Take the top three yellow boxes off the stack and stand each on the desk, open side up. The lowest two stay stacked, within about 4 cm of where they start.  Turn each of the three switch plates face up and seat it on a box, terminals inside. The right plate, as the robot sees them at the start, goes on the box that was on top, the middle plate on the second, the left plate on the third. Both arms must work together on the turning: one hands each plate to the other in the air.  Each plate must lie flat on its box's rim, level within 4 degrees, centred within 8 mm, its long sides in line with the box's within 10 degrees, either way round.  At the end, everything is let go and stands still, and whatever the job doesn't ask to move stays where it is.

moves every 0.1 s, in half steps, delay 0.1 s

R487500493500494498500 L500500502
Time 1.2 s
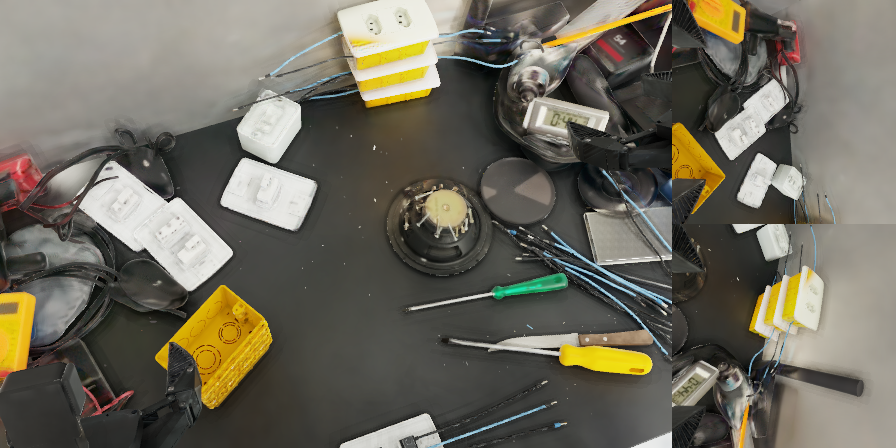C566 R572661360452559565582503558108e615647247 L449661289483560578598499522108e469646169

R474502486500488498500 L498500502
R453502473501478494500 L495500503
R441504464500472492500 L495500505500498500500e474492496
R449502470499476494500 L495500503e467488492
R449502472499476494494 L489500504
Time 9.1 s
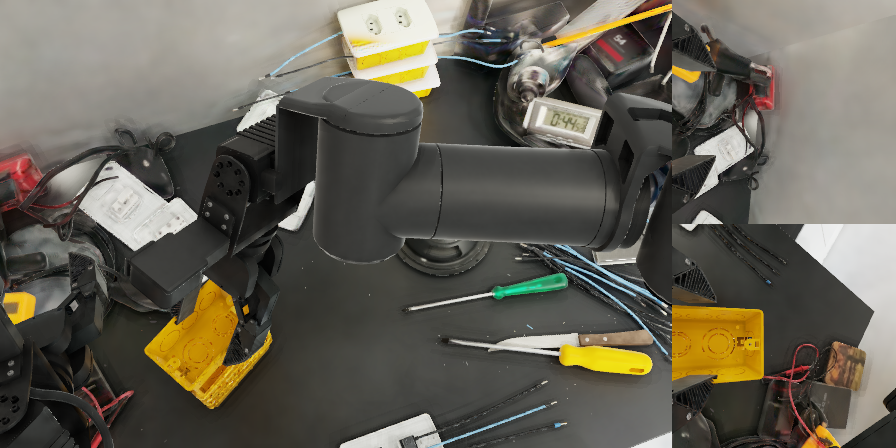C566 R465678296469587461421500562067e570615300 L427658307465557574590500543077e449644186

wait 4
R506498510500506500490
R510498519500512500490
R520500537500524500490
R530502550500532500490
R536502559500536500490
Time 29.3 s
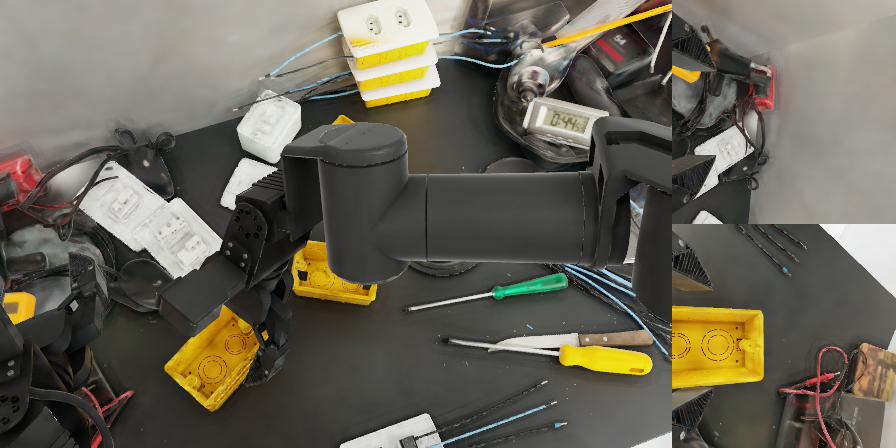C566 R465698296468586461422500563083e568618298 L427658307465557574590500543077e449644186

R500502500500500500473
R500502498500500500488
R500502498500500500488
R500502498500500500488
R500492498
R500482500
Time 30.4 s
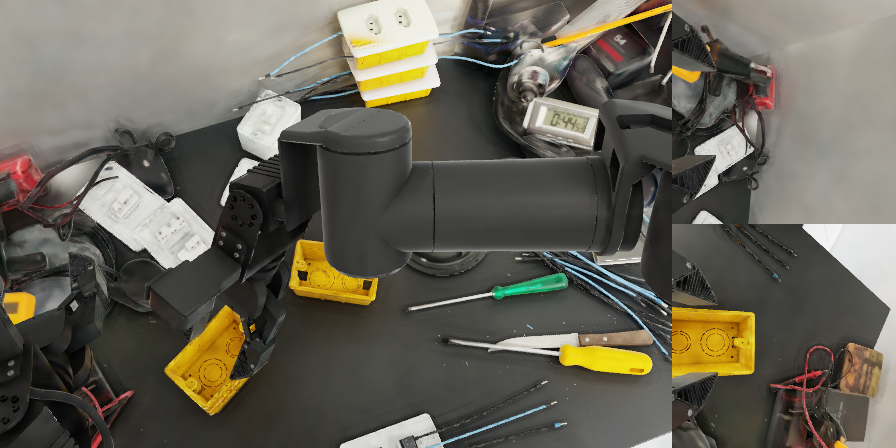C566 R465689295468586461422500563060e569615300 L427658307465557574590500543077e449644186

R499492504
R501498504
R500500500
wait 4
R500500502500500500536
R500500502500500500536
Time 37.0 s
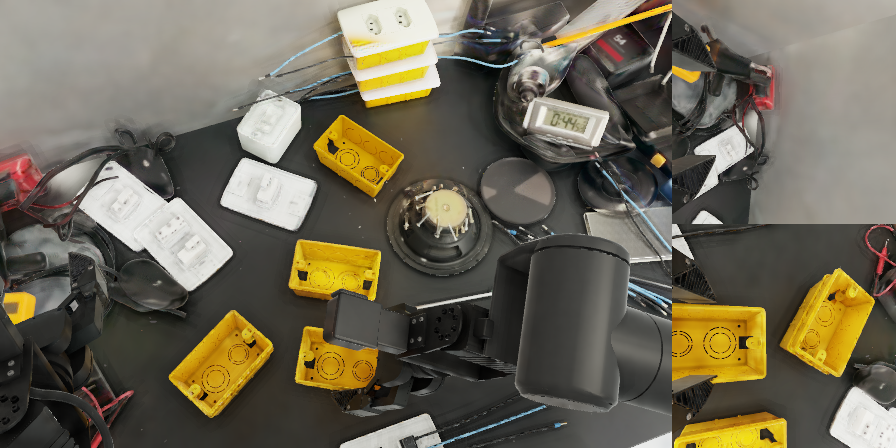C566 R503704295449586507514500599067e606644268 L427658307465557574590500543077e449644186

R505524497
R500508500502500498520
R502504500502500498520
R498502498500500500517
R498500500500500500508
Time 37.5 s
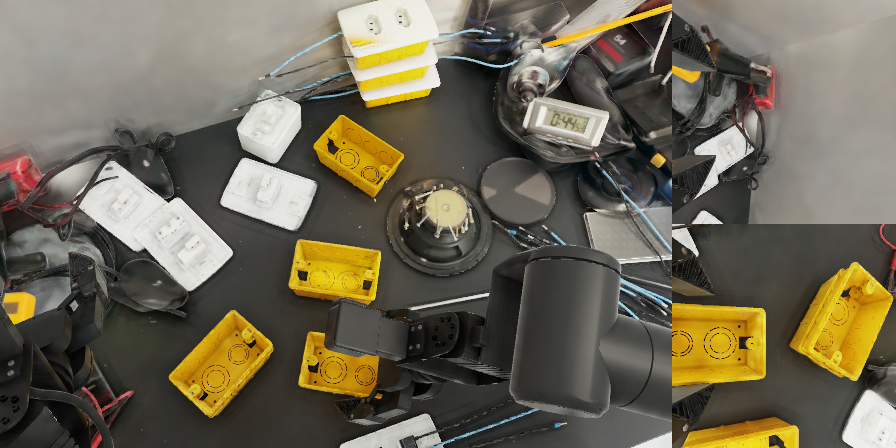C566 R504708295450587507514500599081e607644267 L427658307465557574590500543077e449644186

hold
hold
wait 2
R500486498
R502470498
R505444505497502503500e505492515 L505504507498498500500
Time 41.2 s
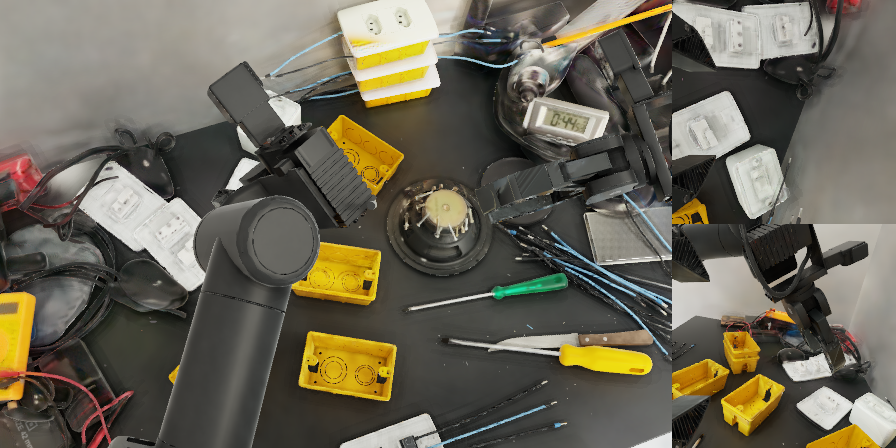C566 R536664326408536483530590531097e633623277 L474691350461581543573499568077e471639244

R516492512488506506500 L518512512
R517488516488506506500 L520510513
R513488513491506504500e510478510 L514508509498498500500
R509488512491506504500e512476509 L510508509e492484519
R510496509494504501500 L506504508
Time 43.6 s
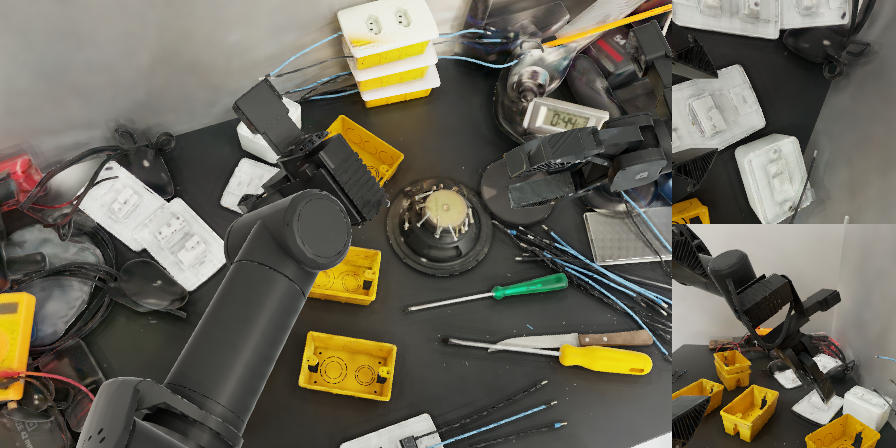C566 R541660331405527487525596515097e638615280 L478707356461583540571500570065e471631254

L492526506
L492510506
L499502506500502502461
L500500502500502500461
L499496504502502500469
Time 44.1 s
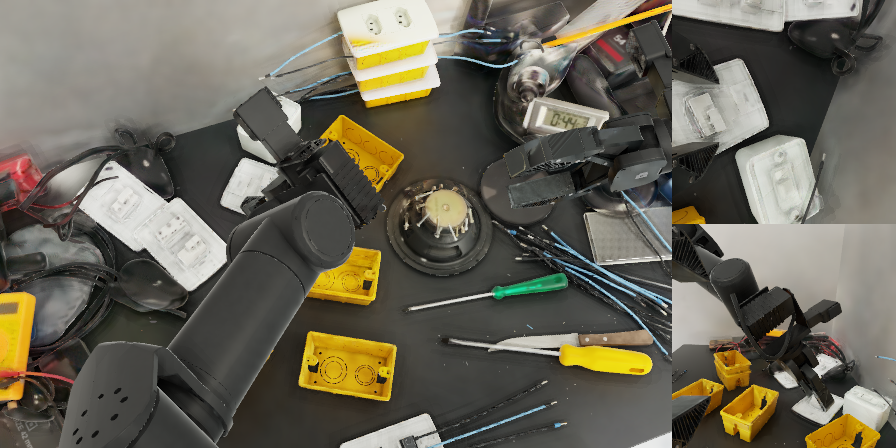C566 R541660331405527487525596515097e638615280 L477712356461583540572500570050e471627257

L500500500500500500480
L504500501500500500480
L504500501500500500480
L504488499
L506476499
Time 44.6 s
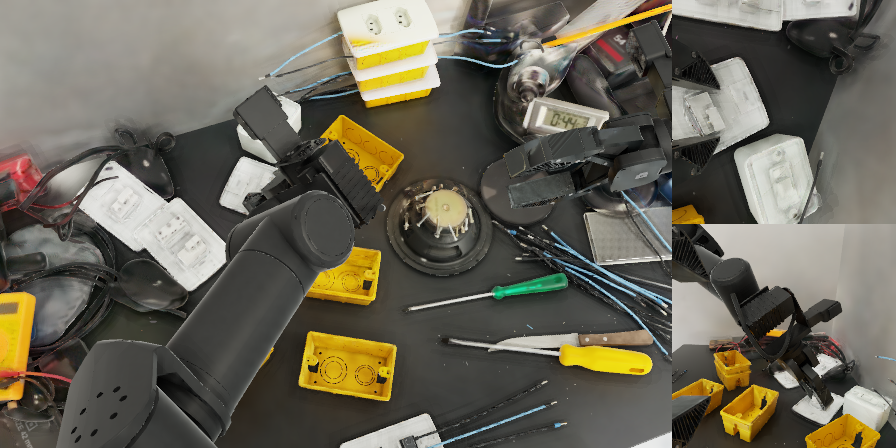C566 R541660331405527487525596515097e638615280 L477711356461583540572500570045e470626257

L511454498
L513440497
L512446501
L510460502
L504480501
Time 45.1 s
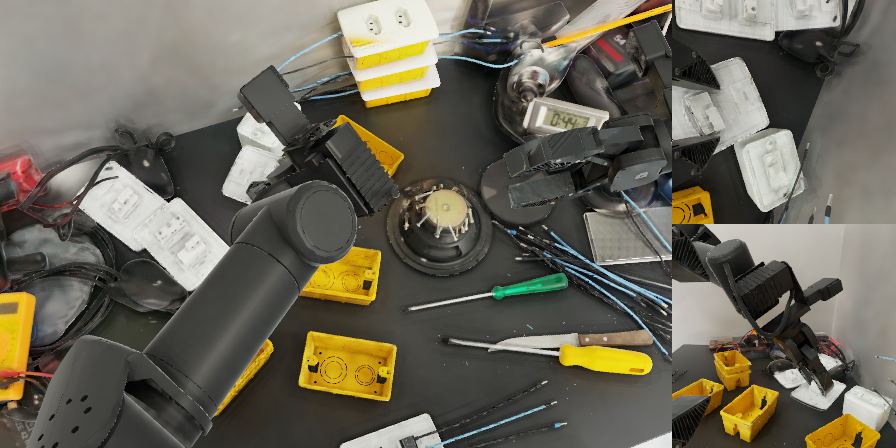C566 R541660331405527487525596515097e638615280 L480701355461583540572500570045e466626256

L502492502
hold
hold
R498498500498500500500 L502494498503500495490
R496498501 L505488497506502491490
R491502502494502499500 L514478491514502483490
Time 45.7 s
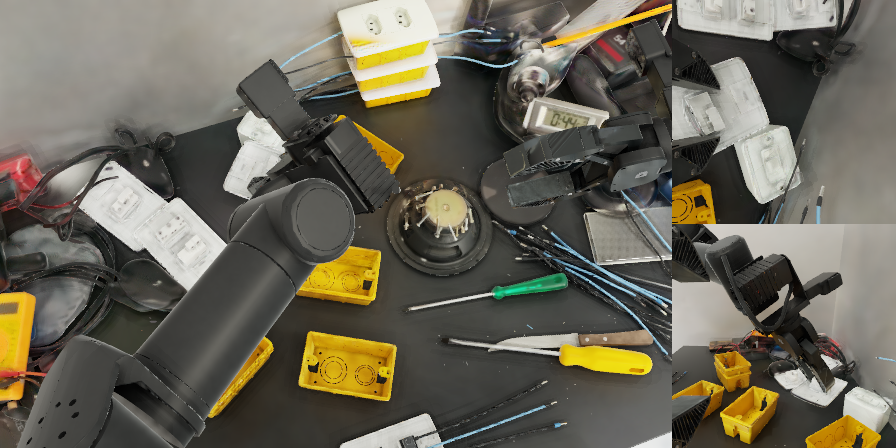C566 R541660331405527487525596514097e637615280 L481698356463583542572498569045e463626255

R485500501490504500500 L521470488520504476490
R481500502487504501500 L526466485521504472490
R481500502487504501500 L526464485521504470490
R481500502487504501500e494496509 L528462484524504468490e450514448
R481502502488504499500e496494509 L524462483523504470490e453514446
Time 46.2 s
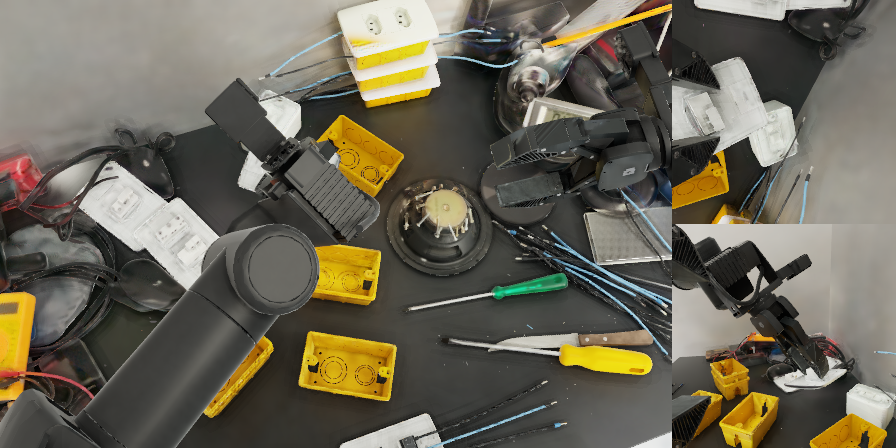C566 R537659332404525488524597505097e635617281 L486689354483580557570469564045e452631244

R483504504488504497500 L524462483523506470490
R483502504490504500500 L526464483521504470490
R481500504489506502500 L520466482521502470490
R481500502487506501500 L526466483521504470490
R482502500488504499500 L520474482521504470490
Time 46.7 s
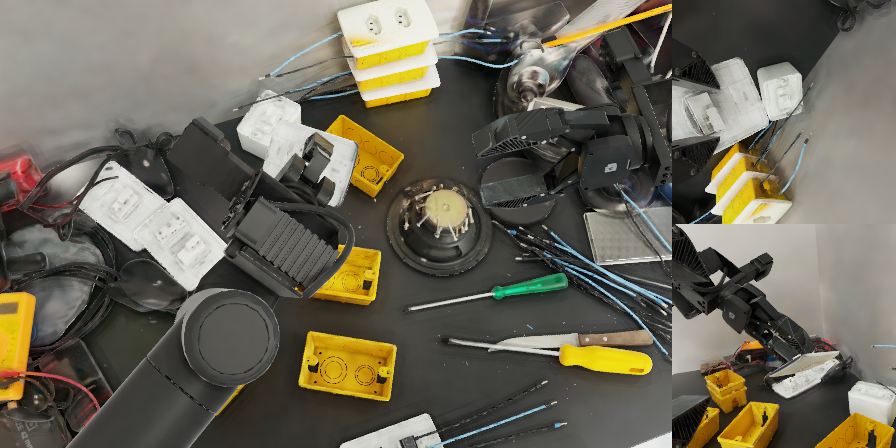C566 R532658333403523490524597494097e634617283 L493679350506568573561439552045e443635231

R481504502488504499500 L520478484523504470490
R481500504490504500500 L518484484521504470490
R481502502488504499500 L520486484521504470490
R479500501487504501500 L515486487521502470490e508522448
R479502501487504501500 L518488486521504470490e513522452
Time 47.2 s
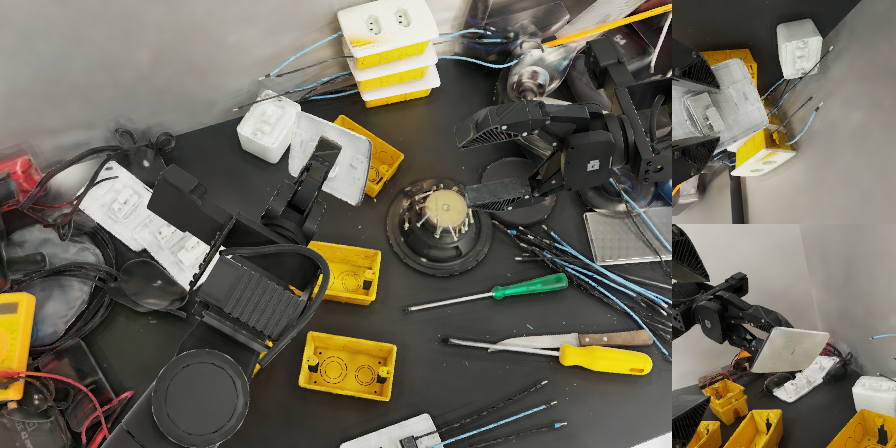C566 R528658334403522491524596483097e632618284 L498671348525547585543416533045e440638219

R481500502490504500500 L518488484522504468490
R481500502490504500500 L516490483521504470490
R482500500489504502500 L516492485519502471490
R482500500489504502500 L515494487516502475490
R486502499492502500500 L512496491512502482490
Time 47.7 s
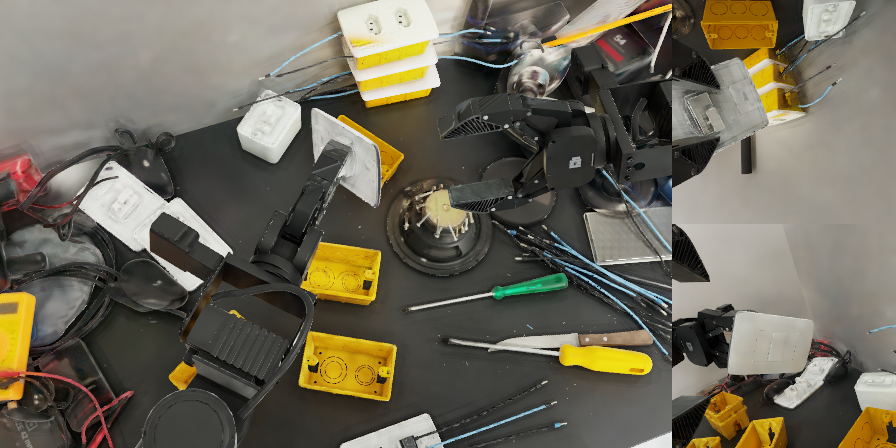C566 R524658335402521493522594473097e631619284 L503666345537520591519403514045e442641210

R488502497494500499500 L510496494509502486490
R490500500494502499500 L510494494509502486490
R490498500494502501500 L510494494509502486490
R493502496 L510496494509502488490
R492504498496502499500 L507496495509502488490
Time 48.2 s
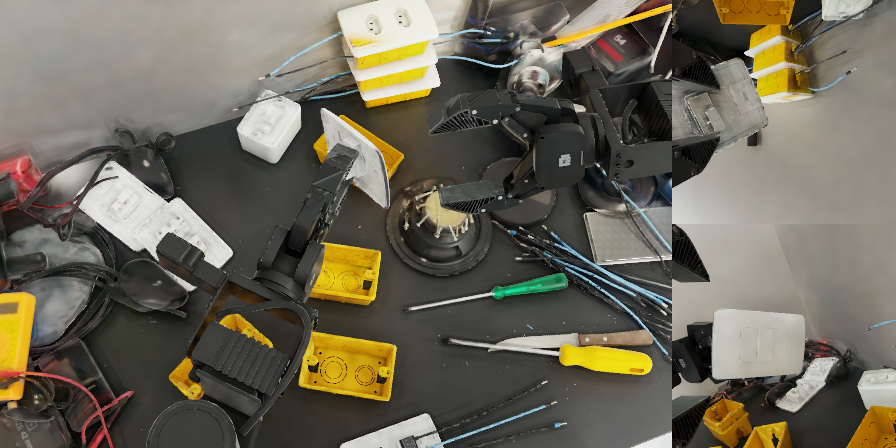C566 R521657335402520494521592468097e630620284 L505664343541506591506400504045e444643208

R492500500496502499500 L507498495507502489490
R495500497 L505500497503500495490
L504500499
hold
hold
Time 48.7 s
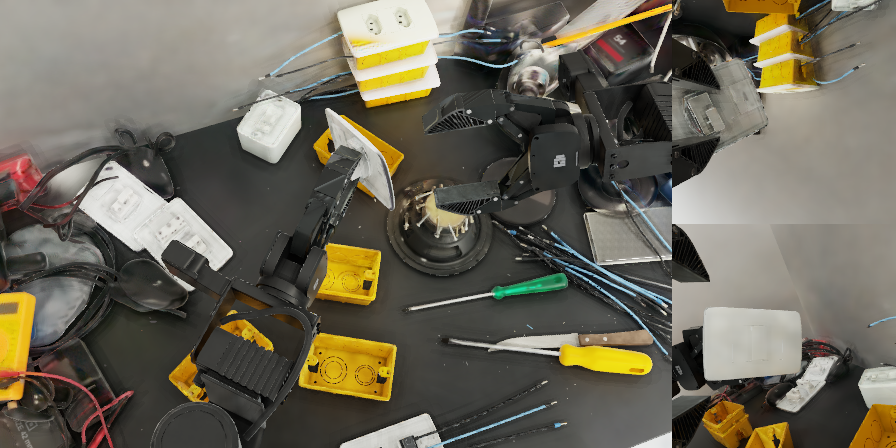C566 R520657335402521495521592466097e629620284 L506663342542500591501400500045e446644208

hold
R490504500
R480506499
R459510499498500502500
R445512498
R446512496
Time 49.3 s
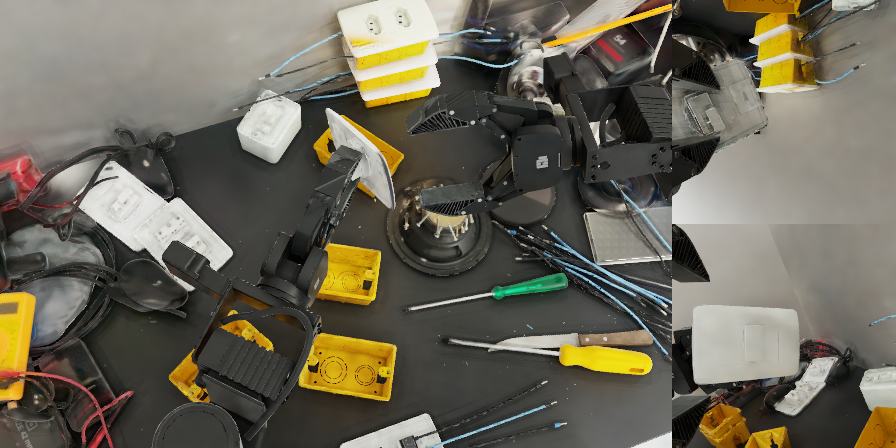C566 R514659335402520495521591465097e627622284 L506663342542500591501400499045e446644208

R456508496
R474506498
R484504498
R496502501500500500471
R498502500500500500471
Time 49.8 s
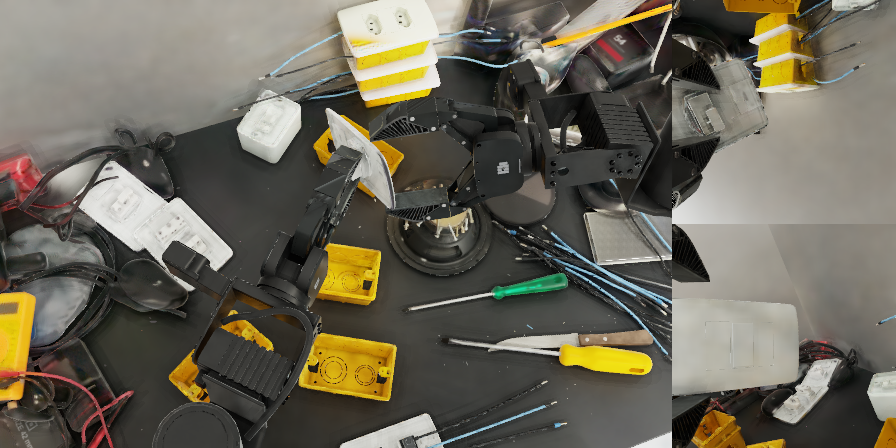C566 R506660335402520495520591465095e622625286 L506663342542500591501400499045e446644208

R500502500500500500475
R500500500500500500488
R500500500500500500488
R500500500500500500488
L500500498500500500514
L500500498500500500511
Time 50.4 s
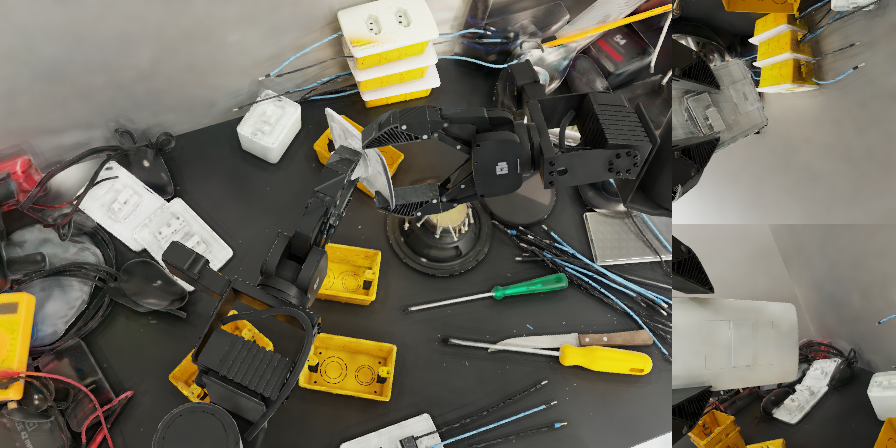C566 R506660335402520495520591465081e621625286 L506663342542500591501400499045e446644208

L500500500500500500509
hold
hold
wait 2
R509500504
R516500510
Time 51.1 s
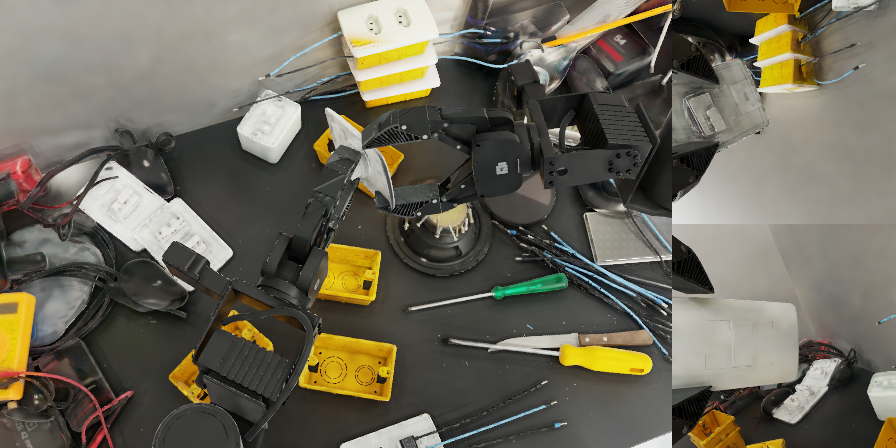C566 R507661335402520494520591465081e621625286 L506663342542500591501400499054e446644207

R530500519505498497490 L496502499497500503500
R539500525507498495490 L492504498494500507500
R535506526517494489490 L482506498488498516505
R524512520524490483490 L474510498485496521505
R516506518527488481490 L470506497484494525507
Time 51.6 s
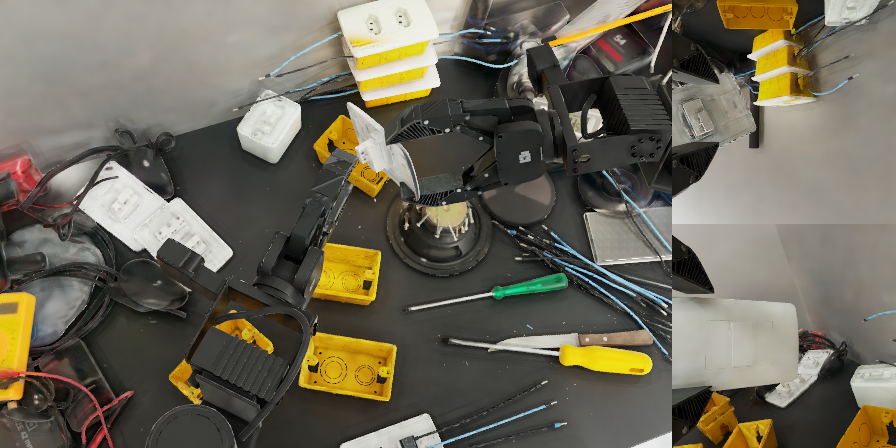C566 R514663338404527492528592473081e621622288 L504666342541510591509401507056e444643207

R515508516529486480490 L470508497482494527505
R513510513529486480490e495488513 L472506496482496527506
R512508511529486480490e496490509 L472508496480496526500
R510506510529486482490 L472510496479496528506
R510506510531486482490 L474508498481496529505
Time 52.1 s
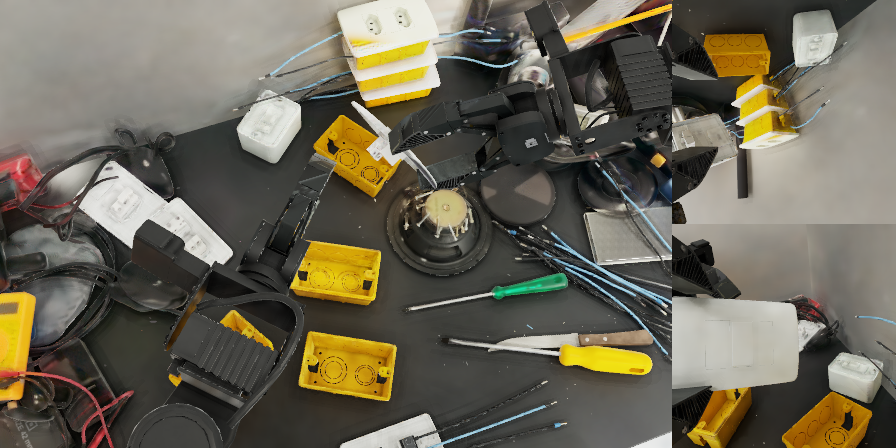C566 R518668341412547490547588501081e621618292 L497670341531536588532409526064e439639208

R511506513531486480490 L472508498482496527507e498496516
R513506513529486480490 L472508498482496527505e500498516
R514510511529486480490 L472506498482496527506
R514514509529486480490 L474506498482496527500
R512516509529486480490 L472512496482496527505
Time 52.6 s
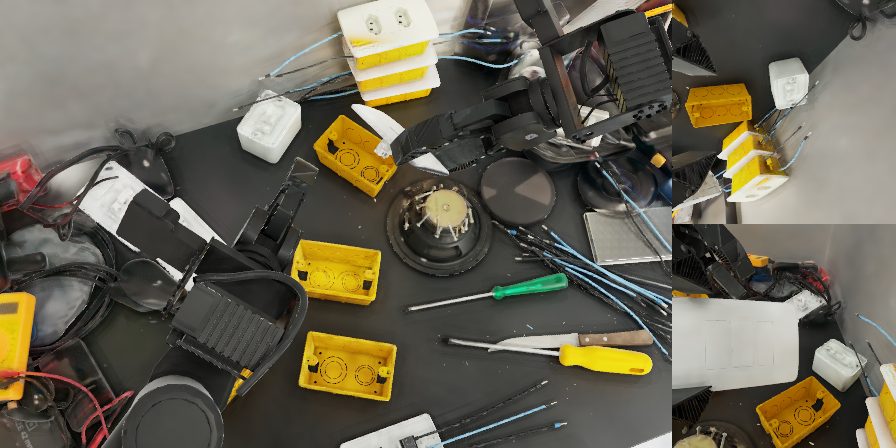C566 R521671344423564495560575529081e621615294 L488674339515558580551426544072e437637212

R512520511529486480490 L470516495480496526500
R514524509529486480490 L461522493479496528500
R512524509529486480490 L455524492481498529500
R512524509527486480490 L451530489479496528500
R512524509527486480490 L449530488479496528500
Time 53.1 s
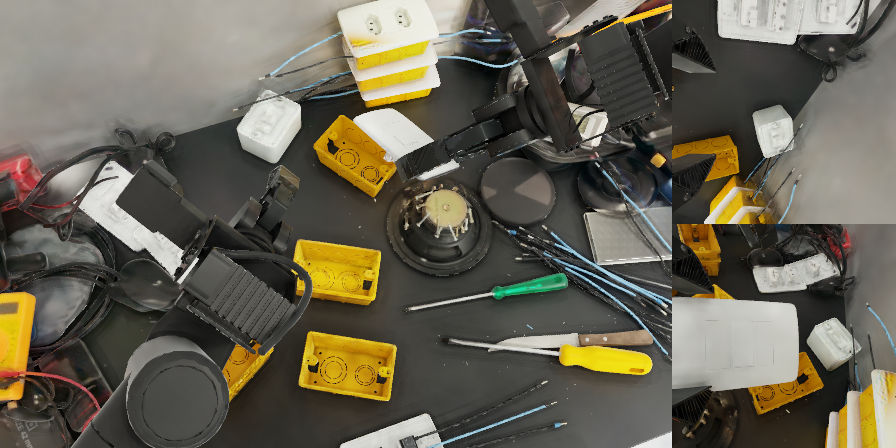C566 R525678347437577504567552554081e621614295 L478681337496573568565450558075e437635220

R514524509529484480490 L451530489480496526500
R513526507530484478490 L449530488479496528500e509498523
R511524507527486480490 L453530489480496526500e513500523
R509522506524488483490 L461524491483496521500
R507516504517492488490 L468518495488498518500
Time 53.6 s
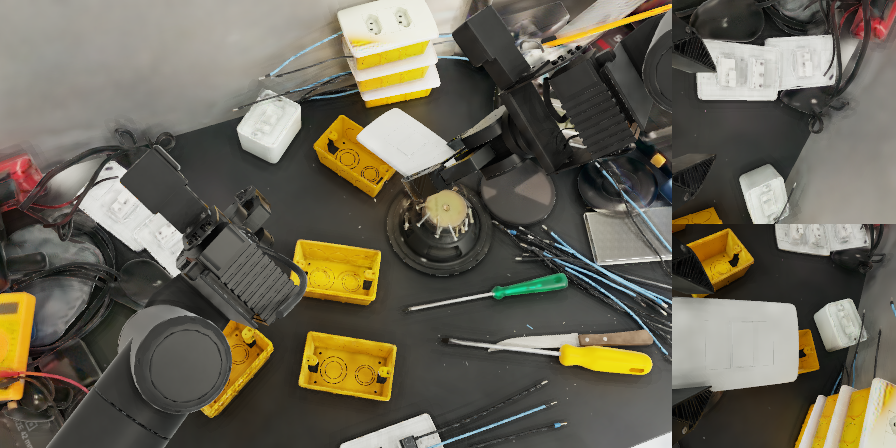C566 R529685350450585518566523572081e621614295 L465689333475581553571479567075e438634225

R508514502512494491490 L477516495491498514500
R507512504512494491490 L480514496491498512500
R508512502512494492490 L482512496491498510500
R506510501510494494490 L486508497494500509500
R506510501508496494490e497510495 L488508497494500507500
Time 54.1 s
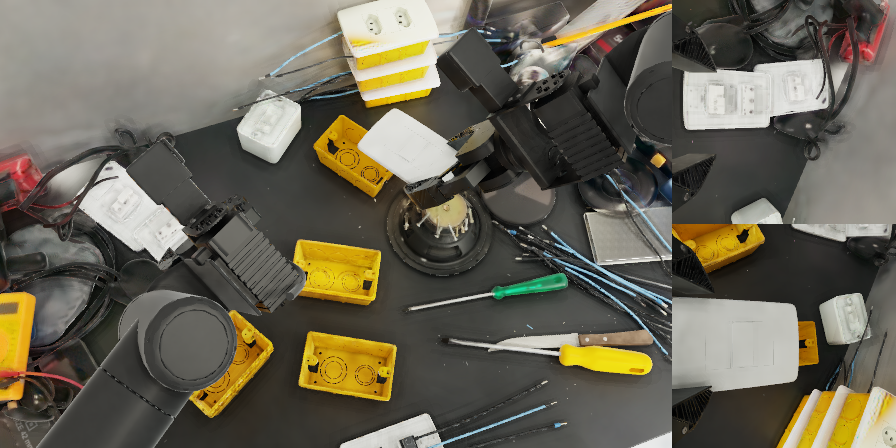C566 R530688352456586526563509577081e622614294 L459692332464582545571493570075e439633229

R504506501505498495490e497510497 L492506498497500505500
R500504498505498497490 L492506498497500505500
R502506500505496495490 L491508496495498505500
R504508501505496495490 L490506498495498505500
L494504499
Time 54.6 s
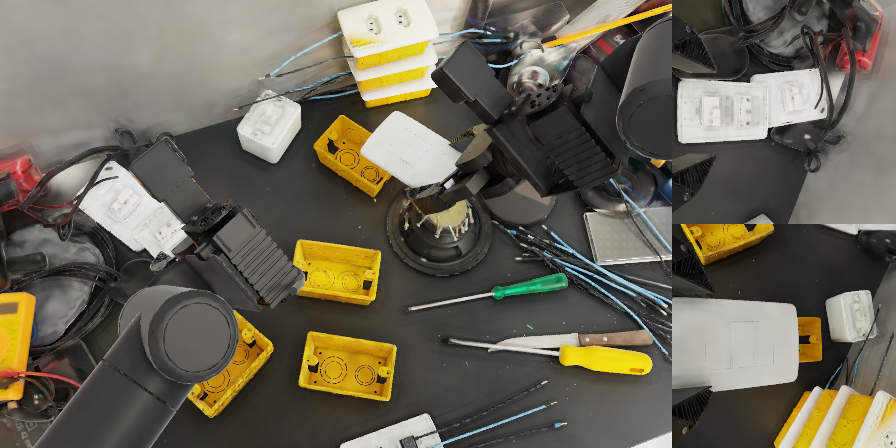C566 R531689352459587529561502579081e621615294 L456694331460581541571499571075e439632230

hold
hold
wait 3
R488502509 L498514502
R475504519 L497528503
R454508531 L495546505500500502489
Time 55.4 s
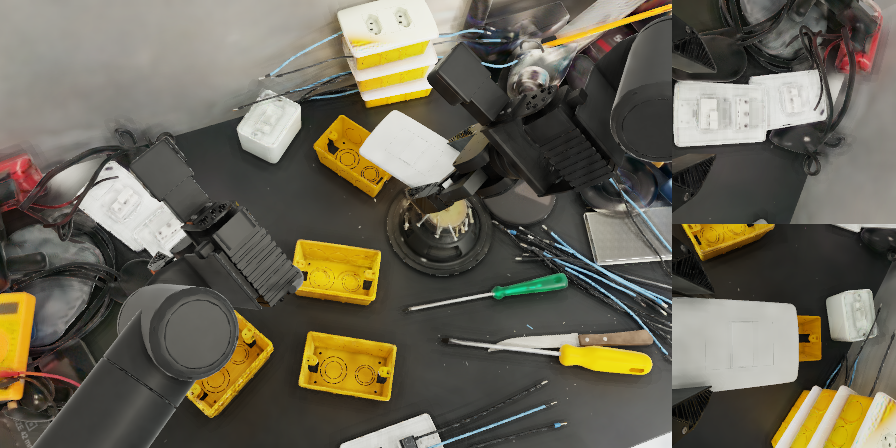C566 R530690353460587530560501580081e619616294 L455696332459581541571500571075e440633231

R444512539 L494558507500502502489
R444510537502500500490 L495554505498500502491
R447518535 L493546503498500500494
R446528537 L497542505
R465520521 L496528501
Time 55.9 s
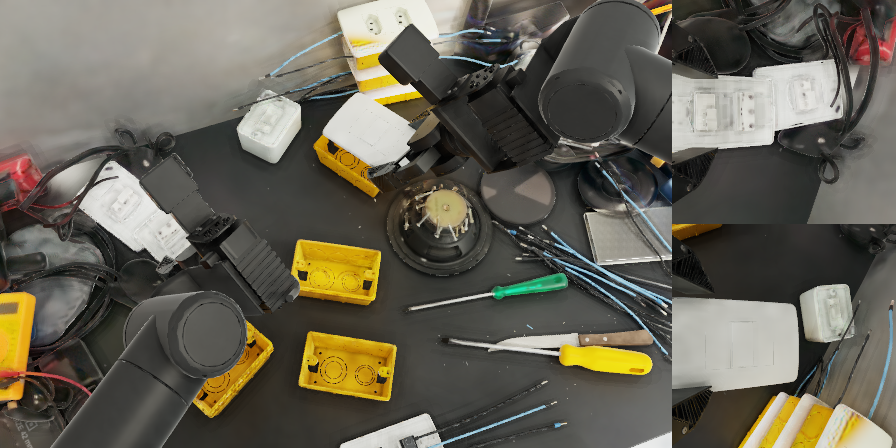C566 R518694363460586531560500580081e606617299 L453708334459581541572501570064e443634232

R484530509 L500516500
R495548505 L500510502
R497560495 L500508500
R499554494
R499536496
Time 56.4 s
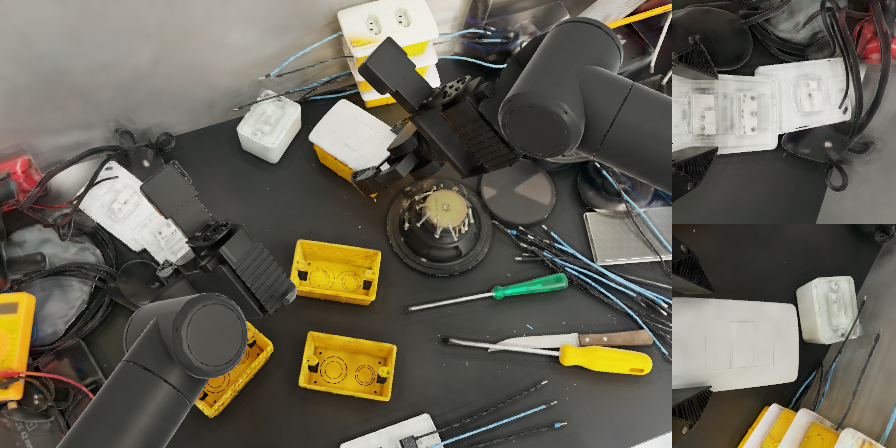C566 R514703365459586531560500580081e599619299 L453711334459581541572501570063e444635233

R499522496e490516491
R497508497500500500516e494512492 L502500500500498500461
R497504495498502500516 L502500500500500500461
R498502498498502500514 L500500500500500500469
R498502498500500500507 L500500500500500500483
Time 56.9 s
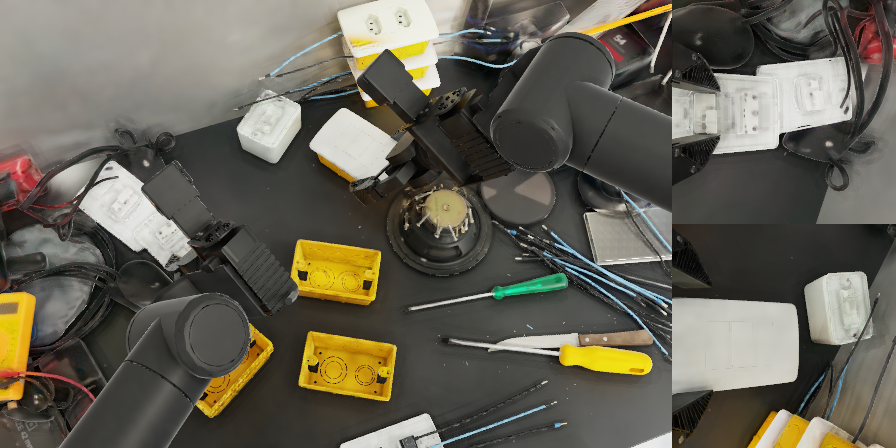C566 R514707365460586531561499580092e598622298 L453711334459581541571501570042e445635233

L498500500500500500483
L498500500500500500483
hold
hold
R505490497 L502488498
R510478494 L507476497
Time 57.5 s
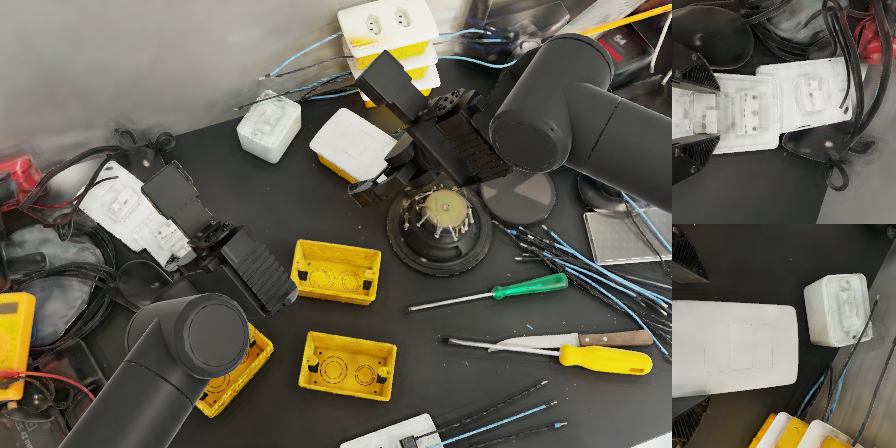C566 R514707365460586531560499580096e598621298 L453711334458581541571501570042e444635233

R512454491 L513454499
R517438488 L515438499
R514444491 L512442503
R510458494 L509456506
R505480495 L505478503
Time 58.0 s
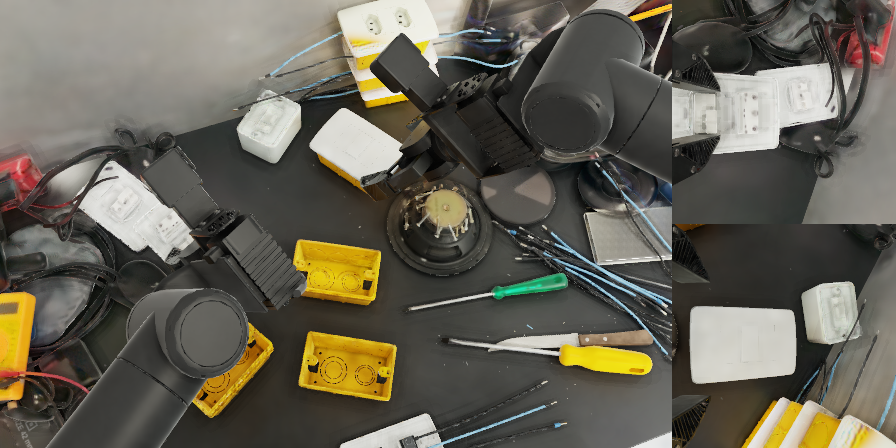C566 R518696362460586531561499580096e604619298 L456701332459581541571501570042e442634232

R500492500 L501490504
L497496503
L497496503
L499496504
L499496504
L500496502
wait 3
R498496498495502505500 L506494501503500497490
R499492494490504508500 L514488503506500491490
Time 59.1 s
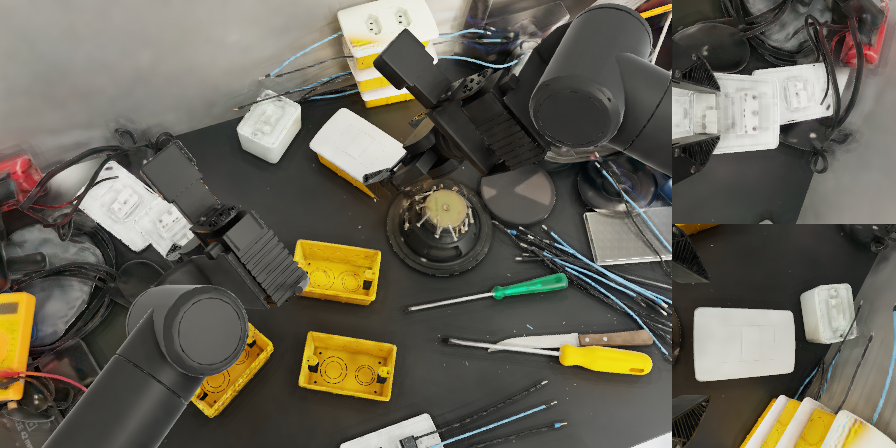C566 R518695361460586531561500580096e606619298 L457699333459581541571500570042e441633232

R502484492482508514500 L530478503511500480490
R502480490477510521500 L541470501514500473490
R504476491474512523500 L547462502519502470490
R505476489474512525500 L549460501520502468490
R505474489474512525500 L549460501518500467490
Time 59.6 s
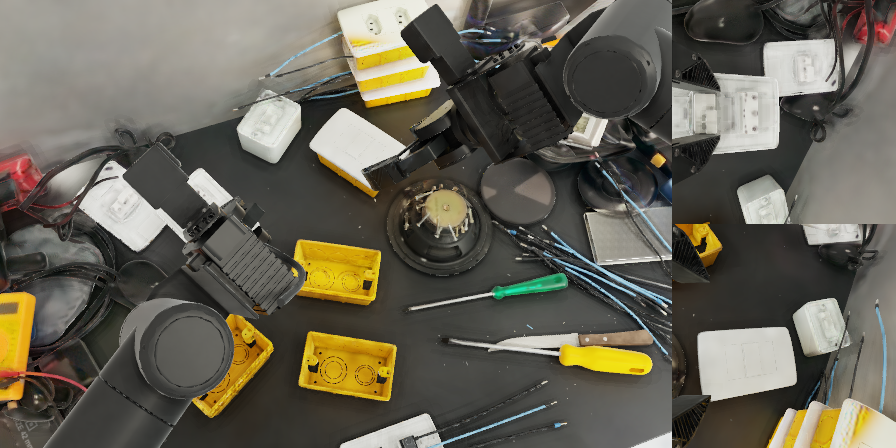C566 R517690358447583517564525573096e608618297 L466691334476582552570477568042e439634226

R506476491472512524500 L549460503518500467490
R505474489472512524500 L549460501520502466490
R505476489472512524500 L547462500520502466490
R505476489472512524500 L545464500518500467490
R505476489472512524500 L547466500518500467490
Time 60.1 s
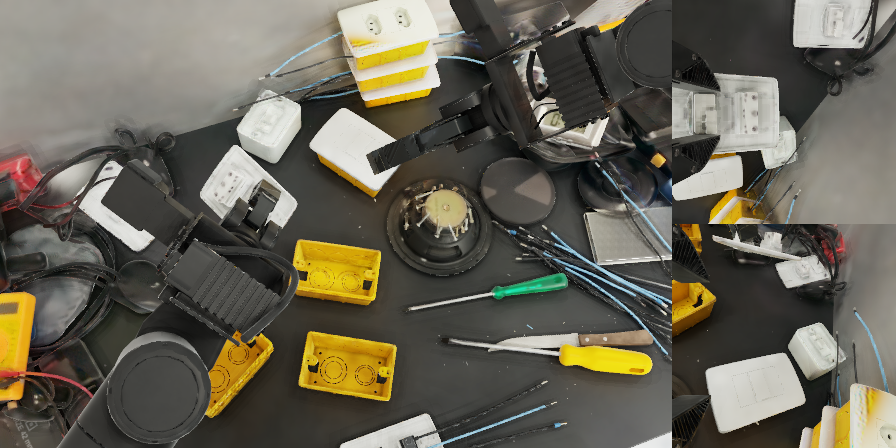C566 R516683353430571503560556556096e612619296 L478680336502575566559446560042e437636218

R505476489474512525500 L545472500518500467490
R507478487472512524500e505516487 L541480499518500467490
R505478487472512524500e503518486 L539484499518500467490e519522461
R499474487471512526500 L537486498518502467490e523522462
R499476485471512526500 L541486499518502467490
